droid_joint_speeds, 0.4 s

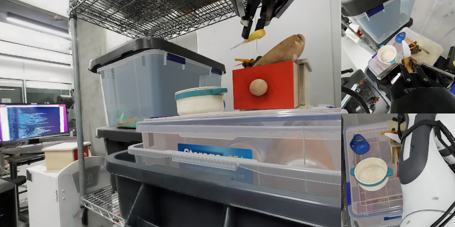R joints -4 13 -18 -89 44 112 101, 698 -108 428, 43 46 -78, 71 -70 -2, 20. Camera 273 -235 269, 75 66 -2, 66 -75 -5

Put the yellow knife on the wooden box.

[-0.09, 0.35, 0.01, 0.43, 0.16, -0.04, 0.35, 1.00]
